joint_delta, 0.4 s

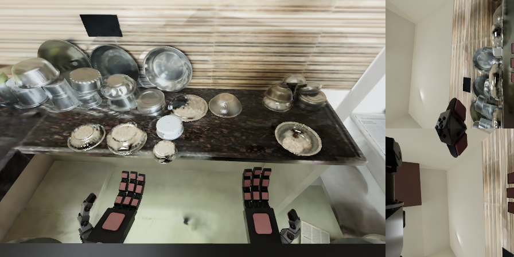R joints 87 -84 -138 -57 58 -61 140, 328 -287 62, 53 -75 40, 65 66 38, 110, tips -34 85 168, 48 203 221, 45 230 197, 44 249 165. L joints 118 88 99 92 -43 2 45, 376 318 50, 72 68 13, -69 72 1, 117, tips -33 -91 164, 57 -218 211, 52 -243 185, 48 -261 153. Torso joints 76. Base. Camera 110 1 685, 66 1 -75, 0 -100 -1

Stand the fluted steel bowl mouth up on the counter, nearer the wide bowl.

R500500500500500500500501t500500500i500500500m500500500r500500500 L500500500500500500500501i501500500m500500500r501500500 B501520500
